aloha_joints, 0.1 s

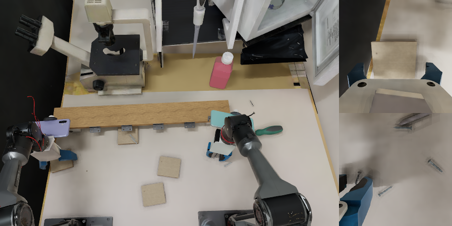R joints 7 89 -54 1 60 157, 241 -234 21, -1 0 -100, -22 -98 1, 25. L joints 15 89 -55 2 59 134, 240 354 26, 3 1 -100, 26 -97 0, 97. Camera 31 -43 973, 38 -2 -92, -4 -100 1
[0.258, 1.555, -0.966, 0.034, 1.031, 2.333, 0.76, 0.128, 1.546, -0.945, 0.019, 1.040, 2.744, 0.20]

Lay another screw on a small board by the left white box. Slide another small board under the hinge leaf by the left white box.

[0.261, 1.582, -0.940, 0.035, 0.999, 2.333, 0.77, 0.105, 1.545, -0.913, 0.027, 0.994, 2.701, 0.21]
